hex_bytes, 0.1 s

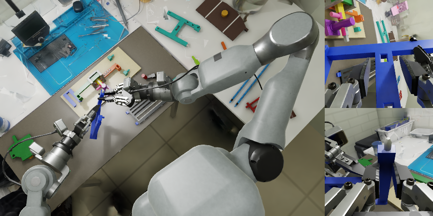R -214 851 275, -98 17 -3, 0 18 98, 18. L -235 890 237, 47 33 82, 35 -92 17, 39. Camera 1074, 0 96 26, 100 0 0

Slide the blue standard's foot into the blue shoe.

800800800800800800FFF7FB7EA7EF8107FD8059B4
